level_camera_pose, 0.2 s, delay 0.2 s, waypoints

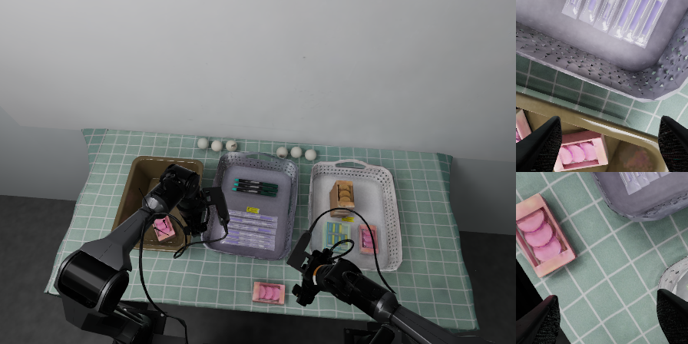R 135 864 175, -19 96 20, 53 -7 85, 70. L -153 846 325, 3 100 4, 26 3 -97, 71. Camera 980, 1 87 49, 100 -2 0
R534716294481596520553493585070 L462711331503600504526503403071

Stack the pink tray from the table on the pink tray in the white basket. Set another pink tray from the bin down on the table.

R519721289495600504522497598072 L445715345501600505535504406072
